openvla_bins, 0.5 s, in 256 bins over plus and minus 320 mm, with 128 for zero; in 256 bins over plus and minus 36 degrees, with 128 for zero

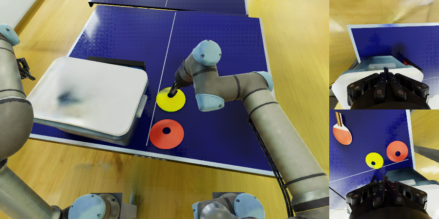R 41 -96 795, -27 21 94, -51 80 -33, 0. L -659 -158 884, 36 41 84, 22 -91 35, 0. Camera 979, -1 -50 -87

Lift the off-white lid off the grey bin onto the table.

86 146 132 132 109 83 0 128 128 128 128 128 128 0
